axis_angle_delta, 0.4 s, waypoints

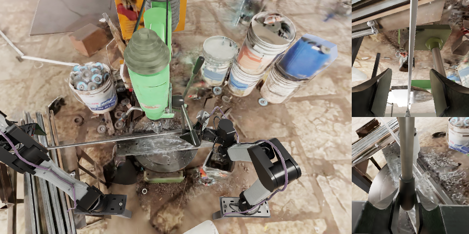R 286 -38 129, 27 96 -9, 92 -28 -27, 22. L 250 609 100, 4 -7 -100, 99 17 3, 60. Camera -98 7 933, 51 -1 -86, 2 -100 2

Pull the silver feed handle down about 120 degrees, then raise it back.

right position: 0.4 -0.3 0.1; rotation: -0.16 -0.97 0.16 5.1; gripper: 1.5
left position: -0.8 -0.5 0.0; rotation: -0.12 0.84 -0.53 2.6; gripper: 6.1
